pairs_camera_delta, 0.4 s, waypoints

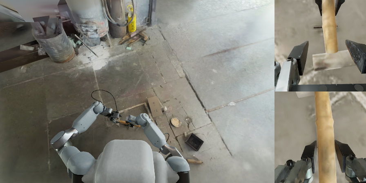R -90 311 1360, -45 30 84, 23 -87 43, 29. L -164 271 1336, 55 48 68, -22 87 -43, 59. Camera 1462, -1 -44 -90

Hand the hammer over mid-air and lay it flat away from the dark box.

R: position x=+6 y=-2 z=+3 rotation rx=-0.2 ry=+0.1 rz=+0.1 grip=-15 | L: position x=+13 y=+3 z=+0 rotation rx=+0.0 ry=+0.2 rz=+0.2 grip=-1
